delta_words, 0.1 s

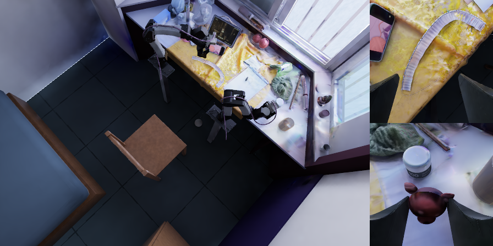R 632 1558 575, 85 28 44, 46 2 -89, 54. L 152 1428 976, 69 73 -5, -7 0 -100, 86. Camera 1650, 0 96 29, 100 0 0

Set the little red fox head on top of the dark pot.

R up 1 tipaway 0 close 41 L right 0 open 1
